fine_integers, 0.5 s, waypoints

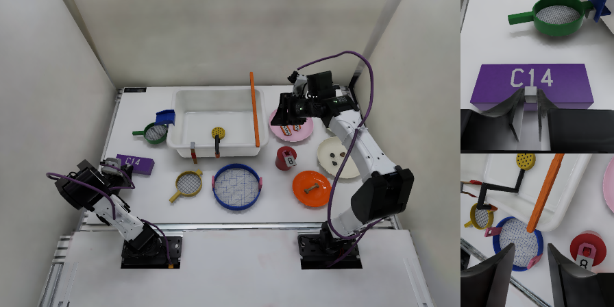R 358 -133 255, 51 55 -66, 37 -83 -41, 39. L 297 432 52, 98 -17 -12, -17 -99 1, 14. Camera -201 36 959, 52 0 -85, -1 -100 0
35790,-13275,25520,-24402,-3100,-8461,3860,29740,43152,5203,22607,-1813,20030,1392

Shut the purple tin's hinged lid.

35776,-13256,25525,-24401,-3107,-8461,3862,29757,43012,5361,22432,-2081,20074,0
